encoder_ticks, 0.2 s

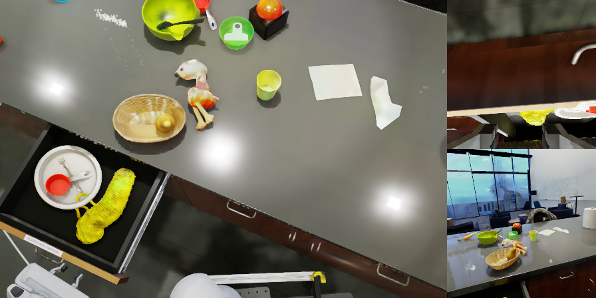R joints 121 35 -34 -130 -31 128 14, 139 423 -12, 66 -40 -63, 55 84 4, 38. Camera 146 -22 1004, 31 -2 -95, -8 -100 0
3426,2451,1663,573,1693,3502,2204,38

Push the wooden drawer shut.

3460,2494,1690,592,1694,3461,2225,38
